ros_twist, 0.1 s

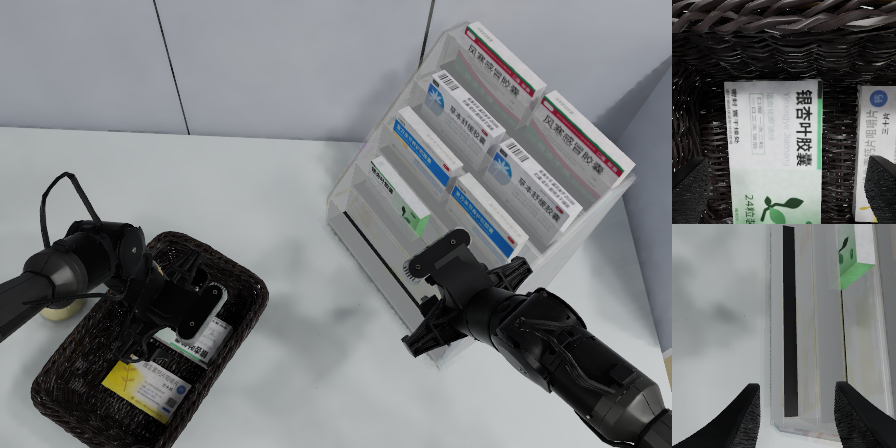R 282 -164 214, 53 17 -83, 55 -81 19, 40. L 280 175 94, -1 -18 -98, -86 50 -8, 83. Camera -20 -7 897, 50 -3 -86, 1 -100 4

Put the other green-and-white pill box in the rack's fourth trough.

right_twist: {linear: {x: 0.000, y: 0.000, z: 0.000}, angular: {x: 0.00, y: 0.00, z: 0.00}}
right_gripper: {position: 0.041}
left_twist: {linear: {x: 0.003, y: -0.015, z: -0.075}, angular: {x: -0.01, y: -0.02, z: 0.00}}
left_gripper: {position: 0.080}
